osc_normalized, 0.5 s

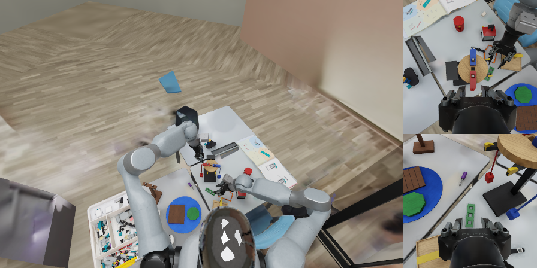R 462 -23 71, 22 48 -85, 91 -41 0, 45. L 568 70 278, -1 -28 -96, -100 3 0, 37. Camera -56 63 1292, 64 2 -77, 5 -100 1

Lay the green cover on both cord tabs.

[-0.019, 0.021, -0.057, -0.041, 0.018, -0.136, 0.09, -0.002, -0.001, 0.001, -0.002, -0.003, -0.001, 0.25]
